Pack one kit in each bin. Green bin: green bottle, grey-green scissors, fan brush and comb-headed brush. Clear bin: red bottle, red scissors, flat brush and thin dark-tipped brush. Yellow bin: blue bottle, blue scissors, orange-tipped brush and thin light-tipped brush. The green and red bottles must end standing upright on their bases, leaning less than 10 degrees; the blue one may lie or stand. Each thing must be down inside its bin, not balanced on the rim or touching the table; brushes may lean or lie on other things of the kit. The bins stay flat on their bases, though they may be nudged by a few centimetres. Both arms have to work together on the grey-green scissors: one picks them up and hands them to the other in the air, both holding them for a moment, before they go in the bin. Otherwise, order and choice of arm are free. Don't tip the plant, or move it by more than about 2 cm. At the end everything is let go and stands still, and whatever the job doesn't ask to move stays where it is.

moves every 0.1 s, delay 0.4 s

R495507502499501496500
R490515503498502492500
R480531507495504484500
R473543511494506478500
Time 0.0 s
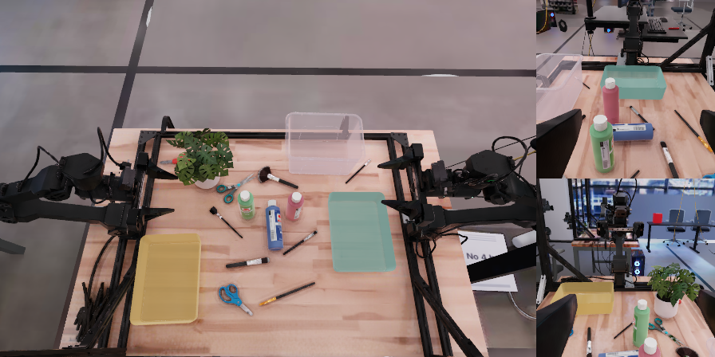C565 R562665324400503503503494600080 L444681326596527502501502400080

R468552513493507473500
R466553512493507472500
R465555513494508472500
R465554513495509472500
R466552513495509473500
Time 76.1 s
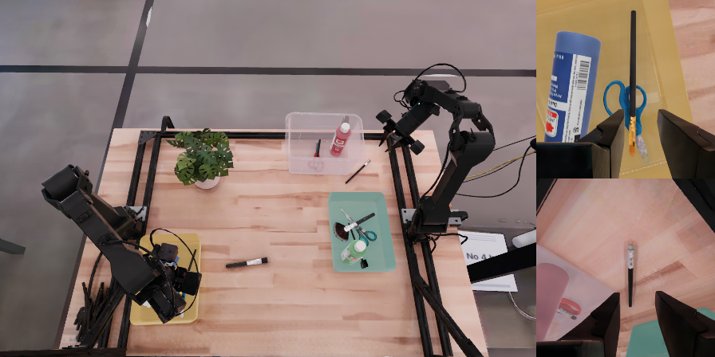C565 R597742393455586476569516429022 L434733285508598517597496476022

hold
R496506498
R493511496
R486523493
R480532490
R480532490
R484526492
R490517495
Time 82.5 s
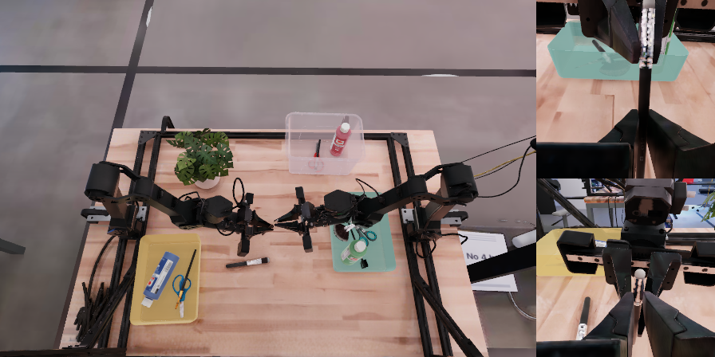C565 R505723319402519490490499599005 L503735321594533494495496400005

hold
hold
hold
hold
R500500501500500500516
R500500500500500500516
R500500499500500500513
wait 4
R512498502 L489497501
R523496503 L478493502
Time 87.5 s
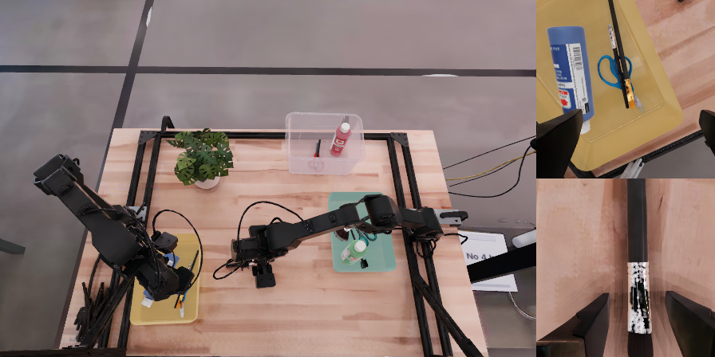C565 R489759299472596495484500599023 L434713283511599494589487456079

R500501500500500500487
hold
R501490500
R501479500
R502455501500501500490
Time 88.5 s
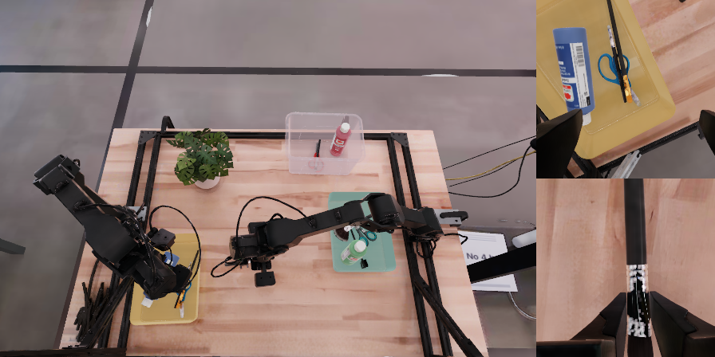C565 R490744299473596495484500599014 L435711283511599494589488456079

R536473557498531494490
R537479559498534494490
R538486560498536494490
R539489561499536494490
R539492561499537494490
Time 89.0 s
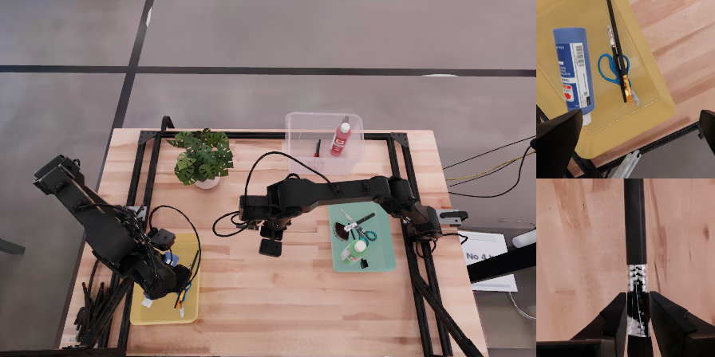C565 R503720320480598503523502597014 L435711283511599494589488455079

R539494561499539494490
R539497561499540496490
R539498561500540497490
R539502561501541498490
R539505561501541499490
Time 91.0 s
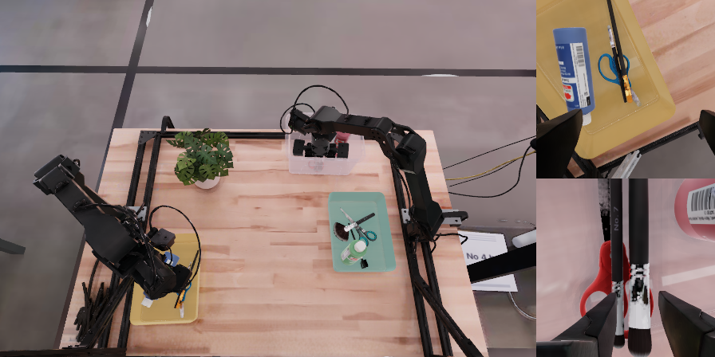C565 R545754388514599505598487484028 L435711283511599494589488455079

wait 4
R500488499
R502477499501500501500
R502454499503500504529
R501437500505500506529
R500427500507500509540
R501427499508500510525
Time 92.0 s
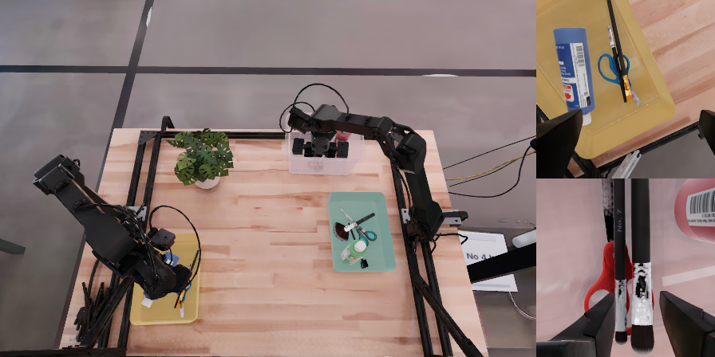C565 R545749388514599506598487484028 L435711283511599494589488455079

R501431499508500510514
R501433499508500510500
R501452500505501507500
R501468500503500505500
R500487500
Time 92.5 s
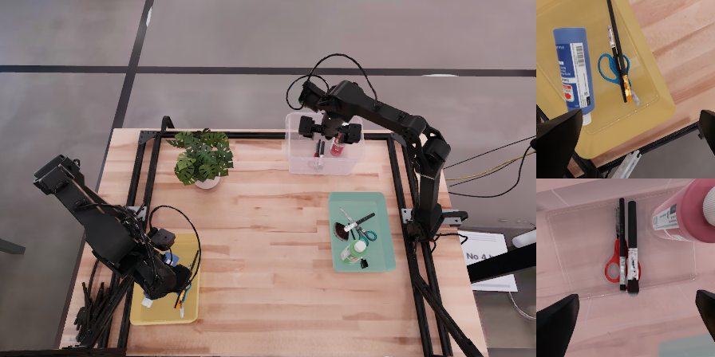C565 R545715388499598517599504483079 L435711283511599494589488455079

R500496500
hold
hold
hold
hold
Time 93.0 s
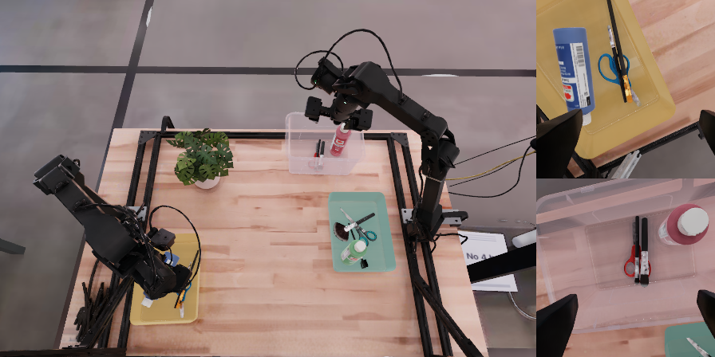C565 R545701388491597523598513484079 L435711283511599494589488455079

hold
hold
hold
hold
hold
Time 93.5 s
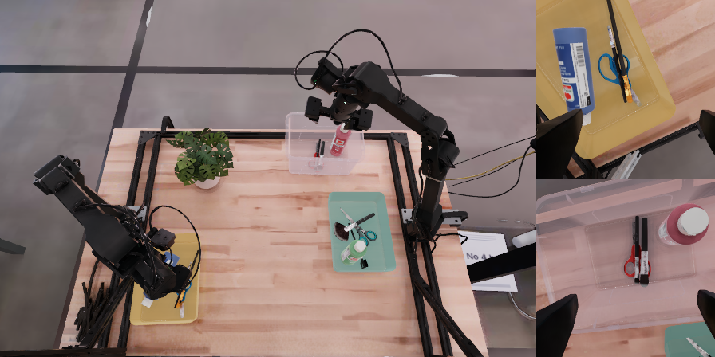C565 R545701388491597523598513484079 L435711283511599494589488455079

hold
hold
hold
hold
hold
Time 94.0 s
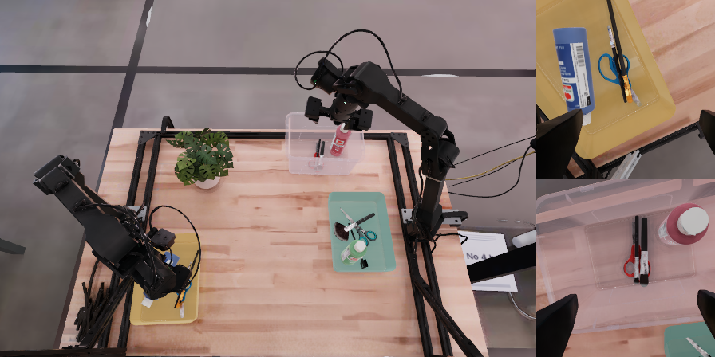C565 R545701388491597523598512484079 L435711283511599494589488455079

done
